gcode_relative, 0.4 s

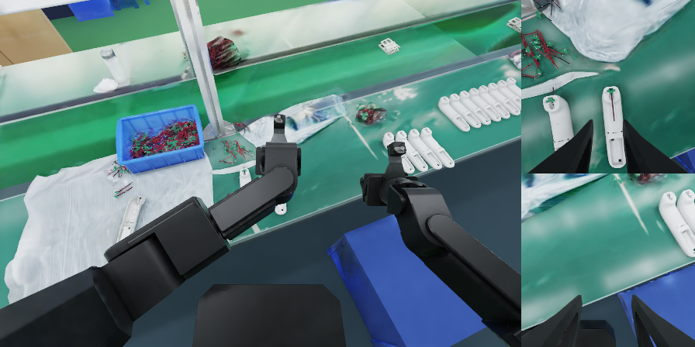R 493 -252 107, 66 -1 -75, 0 -100 1, 48. L 544 -12 106, 46 -2 -89, -4 -100 0, 29. Base. Camera 220 25 626, 50 1 -87, 0 -100 -1

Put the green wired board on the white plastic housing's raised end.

T1 G91 G1 X0.0 Y0.0 Z0.0 A0.0 B0.0 C0.0 S49.1
T2 G91 G1 X0.2 Y0.2 Z1.8 A-0.1 B-0.2 C0.0 S30.2
